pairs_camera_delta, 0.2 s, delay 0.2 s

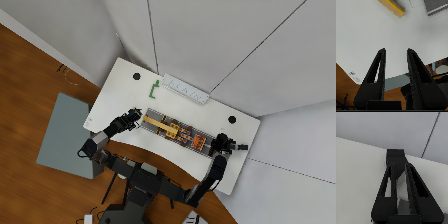R 493 248 1325, 96 14 24, -12 99 -11, 18. L -251 57 1250, -4 -10 99, 61 79 10, 31. Camera 1430, 0 -11 -99

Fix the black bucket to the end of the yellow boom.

R: position x=+0 y=+0 z=+0 grip=-1 | L: position x=-12 y=-13 z=+20 rotation rx=-3.7 ry=+1.1 rz=-16.9 grip=-1
